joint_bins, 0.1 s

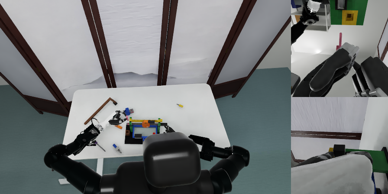R joints 37 -37 17 112 66 -30 30, 405 -102 110, 89 44 15, 14 6 -99, 22, tips -18 141 185, -14 179 189, -25 143 149, -46 148 144, -68 151 138. L joints -62 52 12 -83 20 3 -37, 423 149 201, -6 -98 19, 100 -7 -2, 11, tips 45 123 188, 46 177 194, 49 130 148, 69 134 140, 89 138 129. Camera -104 41 1182, 57 -2 -82, -4 -100 -1

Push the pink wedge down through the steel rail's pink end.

128 128 128 128 128 128 128 0 128 128 128 128 128 128 128 128 128 128 128 128 128 128 128 130 127 128 130 128 128 126 0 128 128 128 128 128 128 128 128 128 128 128 128 128 128 128
